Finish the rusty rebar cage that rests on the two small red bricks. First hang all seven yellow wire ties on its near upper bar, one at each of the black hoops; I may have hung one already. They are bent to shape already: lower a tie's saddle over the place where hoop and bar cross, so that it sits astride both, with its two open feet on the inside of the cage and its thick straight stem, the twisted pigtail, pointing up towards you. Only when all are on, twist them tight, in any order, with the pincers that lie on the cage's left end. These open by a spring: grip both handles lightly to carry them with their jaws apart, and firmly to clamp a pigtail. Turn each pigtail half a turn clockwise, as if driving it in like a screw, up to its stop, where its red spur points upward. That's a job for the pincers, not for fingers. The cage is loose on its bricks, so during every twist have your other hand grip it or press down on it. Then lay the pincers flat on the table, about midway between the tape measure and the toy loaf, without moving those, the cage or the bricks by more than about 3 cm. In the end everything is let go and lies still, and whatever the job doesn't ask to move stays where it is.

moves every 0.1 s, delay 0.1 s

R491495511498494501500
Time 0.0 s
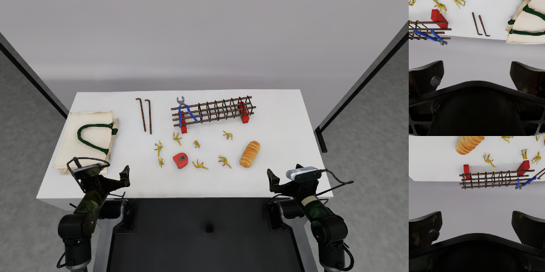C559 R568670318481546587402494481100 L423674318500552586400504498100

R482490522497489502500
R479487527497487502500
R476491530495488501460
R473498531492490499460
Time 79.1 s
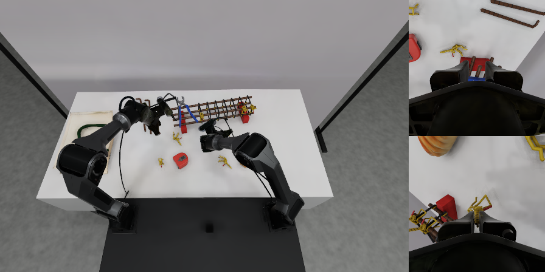C559 R528729386539572557422559479007 L448694381505591542463463585024

R511460511492492507500 L507517490496515510500
R512460515492488508500 L508518490495516511500
R511461517493485509500 L509519491495518512500
R507467515495486508500 L508517491496516511500
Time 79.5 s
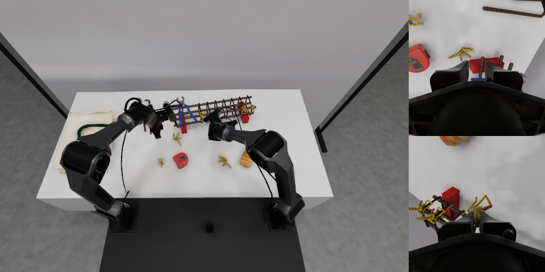C559 R532717391528580553421550465007 L451699380504592538481463591024

R508467517498483507500 L509517492496517512500
R508466519499480507500 L510518492496519512500
R509467523501476506500 L511521492495522514500
R510469525503475504500 L512522492495523514500
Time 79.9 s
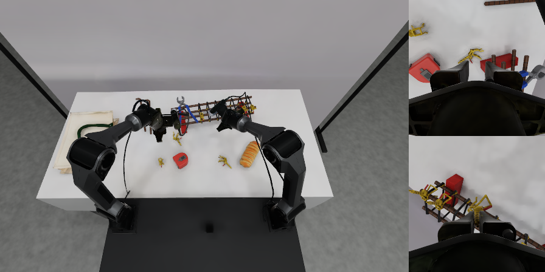C559 R537709397512584553426543448007 L455704378501594534503466594024

R509475526506475502500 L512522494495524514500
R509479526508474501500 L512521496495524514500
R509486527510475498500 L512521497495524514500
R510491526511476496500 L512522497495523514500
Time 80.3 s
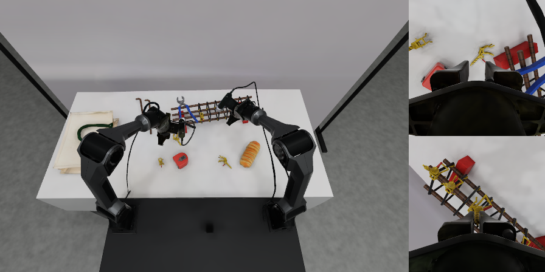C559 R541704406496582557442545432007 L459711377498595530531472591024

R510499526511477494500 L512523499496523513500
R511508526510478492500 L511524500496523513500
R507509517507485494500 L511525502495524514500
R502504508504492497500 L512526503496524514500
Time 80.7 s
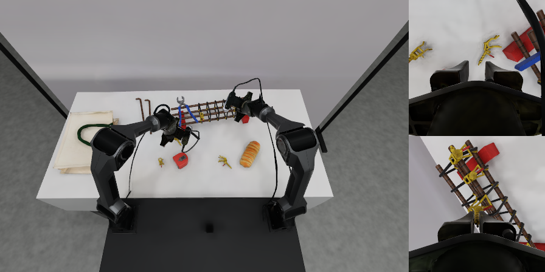C559 R546706414487577562463555425007 L463718378494596526555481581024

R498498503503498500500 L511526504496523513500
R497496501 L509525504496521512500
R497497501 L506520504496517510500
R497497501 L505516504497514508500
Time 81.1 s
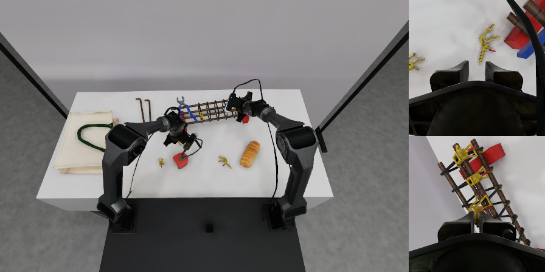C559 R546707415486576563465556425007 L467726381491596525573490567024

R497497501 L503513503498511507500
R498497500 L502512503498510507500
R499498500 L501510502498508506500
L501509502498508506500
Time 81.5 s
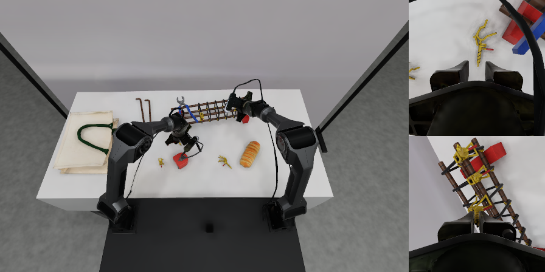C559 R546706415486576564464556425007 L469730383489596524580494560024

R499498500 L501508501498507506500
R499498500 L501508501498507506500
L500507500498506505500
L499505499499504505500
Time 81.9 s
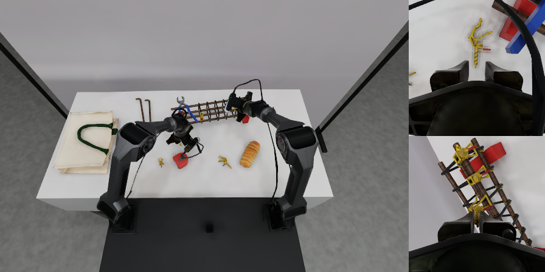C559 R546706415486576564464556426007 L470733384488596523583497555024

L498502498499503504500
L498501498499502504500
L497500498499502503500
L497501498499501503500
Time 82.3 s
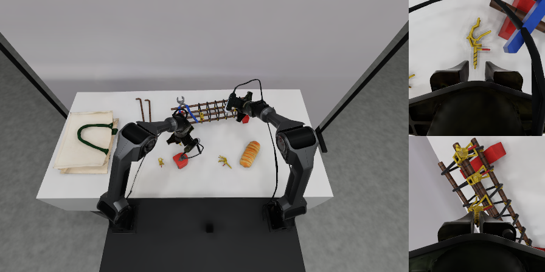C559 R546706415486576564464556426007 L470733384487596523584498554024

L498501498499501503500
L499500498
hold
hold
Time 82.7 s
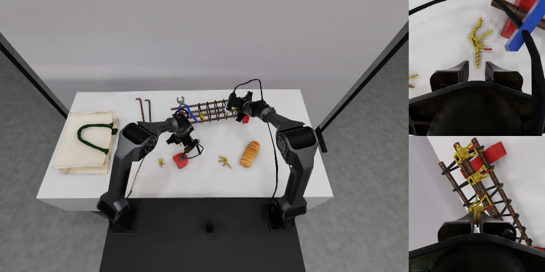C559 R546706415486576564464556426007 L470733383485596523585501553024

hold
hold
R500503499500498499500 L499515503
R500506498500496498500 L498530506501500499500
R500506497501496498500 L499529507
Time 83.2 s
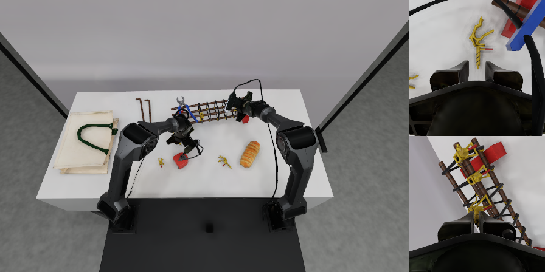C559 R546707415486576564466557425007 L469737383484596522585503552024

R500508499 L500523506
R500510500 L498517505
R500511501 L498513504
R499514501 L498511503
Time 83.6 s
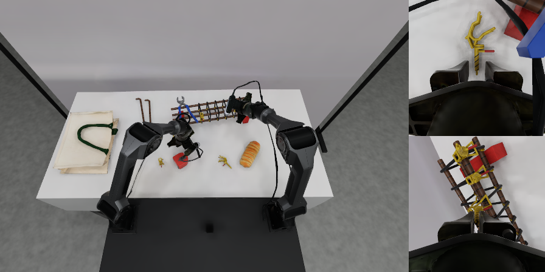C559 R545707414485574565468559426007 L469743384484596523586502552024

R500516501 L499506503
R500517501 L500503503
R500517501 L499502503501498498481
R500516501 L499502503501498498481
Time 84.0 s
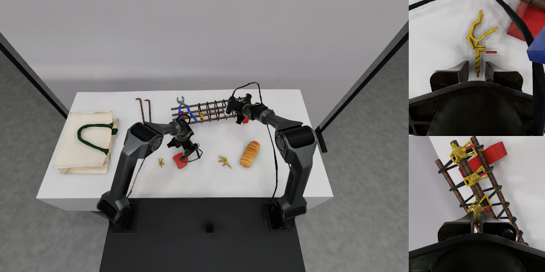C559 R545710415485574565468559426007 L469745384484596523586502552015

R500515500 L500502502500499498491
R500514500 L500502502
R500512500 L500496500
R500511500 L501490498
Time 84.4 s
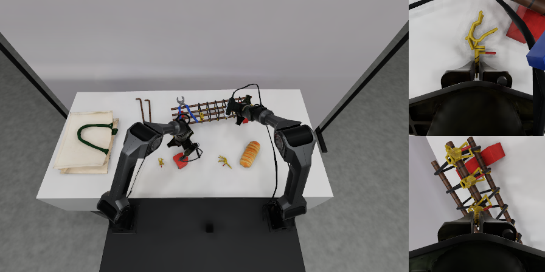C559 R545712415485574565468559426007 L469745385485596523585501552006

R501509500498500500519 L502476496
R501508500498500500519 L503462494
R501508500498500500512 L502461493
R500508500 L513469485500505500500
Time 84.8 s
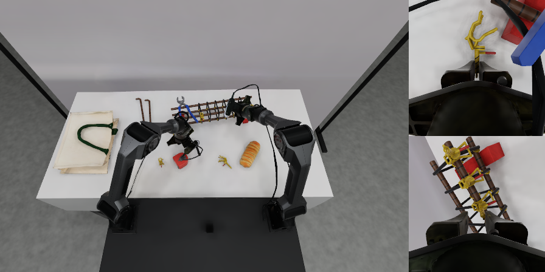C559 R545713415485575565469558425025 L469737385486596524585499553006

R500506500 L525478477500511500500
R500503501 L531483473500514500500
R501495495 L533487470500516500500
R502488489 L534490470500517500500
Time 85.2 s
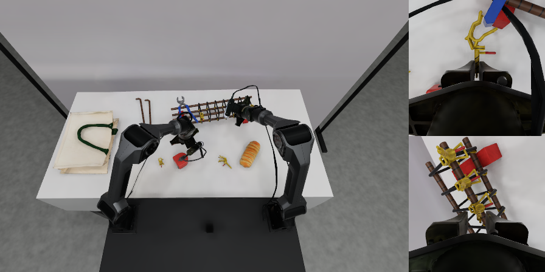C559 R545714415485575564468558425025 L478731380490596527591498542006

R503485485 L532492472500516500500
R504481482 L533497473500516500500
R504480481 L535500472500516500500
R504481481 L534502474500515500500
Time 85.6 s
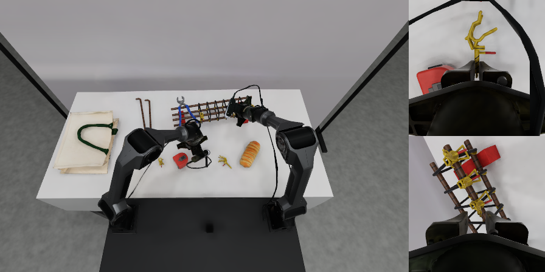C559 R546709411484575564468558425025 L488730372494596528597499525006

R506481485499505503500 L534507473499516500500
R508481487498509506500 L534513474498516501500
R509481489497512508500 L535515475499516501500
R511478488496515510500 L526520483499510500500
